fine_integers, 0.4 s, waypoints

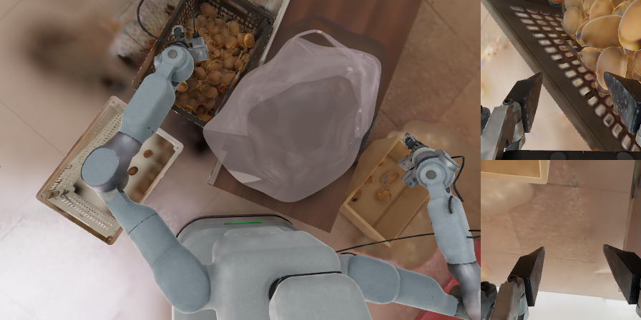R 368 -614 418, 41 -40 -82, 59 80 -10, 56. L 746 231 336, 59 -2 -81, -80 -20 -57, 55. Camera 308 200 1468, -1 -15 -99, -2 -99 15
36831,-61440,41810,7627,24574,-3675,5580,74602,23099,33551,-20641,17071,-6923,5502

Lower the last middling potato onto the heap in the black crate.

done
